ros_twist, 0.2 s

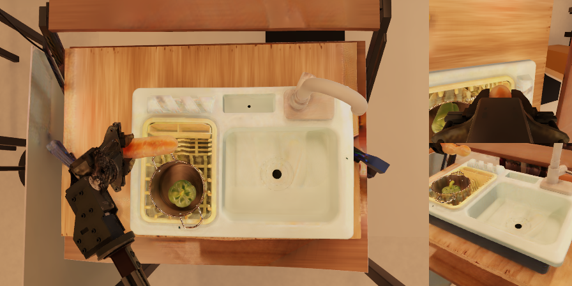R 373 199 140, 36 -1 -93, 93 -1 36, 27. Camera 348 4 769, 6 9 -99, 2 -100 -8

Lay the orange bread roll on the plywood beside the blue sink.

twist: {linear: {x: 0.032, y: 0.232, z: -0.034}, angular: {x: -0.01, y: -0.01, z: 1.36}}
gripper: {position: 0.017}
